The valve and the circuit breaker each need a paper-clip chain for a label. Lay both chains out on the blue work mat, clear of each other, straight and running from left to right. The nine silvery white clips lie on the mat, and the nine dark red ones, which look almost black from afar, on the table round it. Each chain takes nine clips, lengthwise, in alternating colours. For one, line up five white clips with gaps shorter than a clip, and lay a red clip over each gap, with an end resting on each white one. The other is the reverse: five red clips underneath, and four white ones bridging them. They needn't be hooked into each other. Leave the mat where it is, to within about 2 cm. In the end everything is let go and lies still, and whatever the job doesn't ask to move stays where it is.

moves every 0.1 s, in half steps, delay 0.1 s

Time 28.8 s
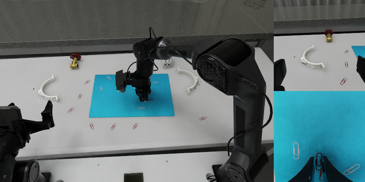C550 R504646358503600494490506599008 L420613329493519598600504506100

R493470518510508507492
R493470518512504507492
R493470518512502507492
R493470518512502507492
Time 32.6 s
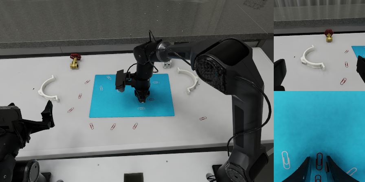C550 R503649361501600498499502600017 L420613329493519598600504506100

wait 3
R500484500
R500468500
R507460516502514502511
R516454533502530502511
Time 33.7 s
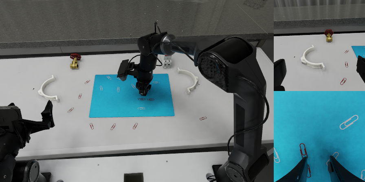C550 R505645366499600499517502598026 L420613329493519598600504506100

R511500519500530500500
R511502519500528500500
R509502519500530500500
R507504518500534500500
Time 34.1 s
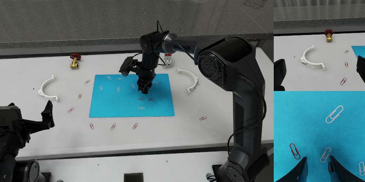C550 R507645369500600497535502594026 L420613329493519598600504506100

R505502516502532500500
R503502512502534500500
R501502512504540500500
R499502510504544502500
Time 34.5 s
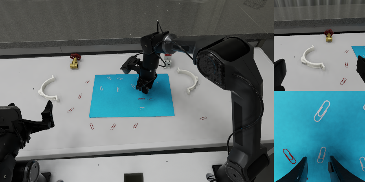C550 R508647371500600497551503586026 L420613329493519598600504506100

R500504508502546500500
R500502504502532500500
R502498504502516500500
R500496504
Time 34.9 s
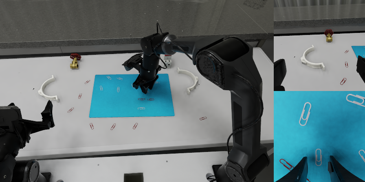C550 R508648371500600497569502572026 L420613329493519598600504506100

R500496504
R500496502
R500496502
R500496502
R500496502
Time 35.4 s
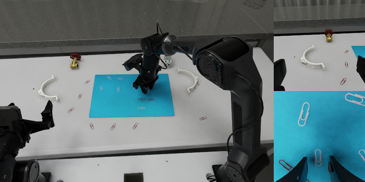C550 R508648372500600497570502572026 L420613329493519598600504506100

R500494502
R500496502
R500496502
R500496502
R498496500
R498506500
R498516498
R498522498
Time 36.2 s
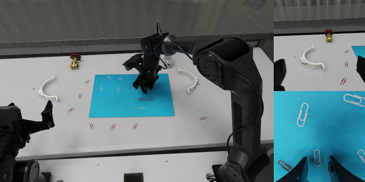C550 R509648372500600498570501572026 L420613329493519598600504506100

R500526498
R500520498
R500516496
R500516496
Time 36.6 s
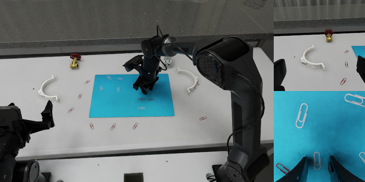C550 R509649372499600499570501572026 L420613329493519598600504506100

R500516496
R500516496498498498492
R500516498498498498492
R498514496498498500486
R498514494496498500488
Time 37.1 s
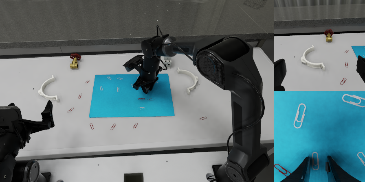C550 R509649372500600500570500572017 L420613329493519598600504506100

R498514494496498500490
R498514494496498500493
R498512494496498500493
R498512494496498500495
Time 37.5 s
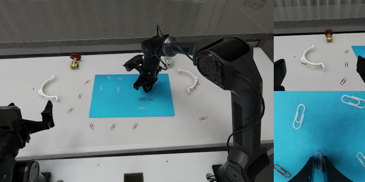C550 R509649373500600501569500572009 L420613329493519598600504506100

R498512494
R498486494
R498460494
R497452478496486498492
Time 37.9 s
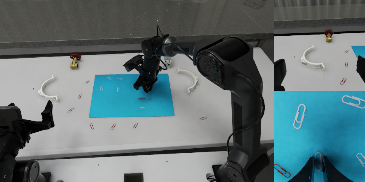C550 R509649373500600500569500573009 L420613329493519598600504506100

R496444466498472498492
R494446462502460500492
R496454462504458502492
R498464472502470502492
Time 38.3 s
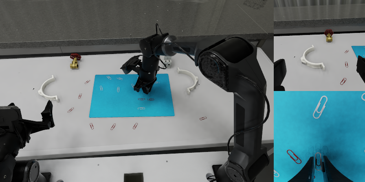C550 R508646367501600498557501582009 L420613329493519598600504506100

R497474478502472502492
R497480482502472502492
R499482484504472502492
R497484488504470502492
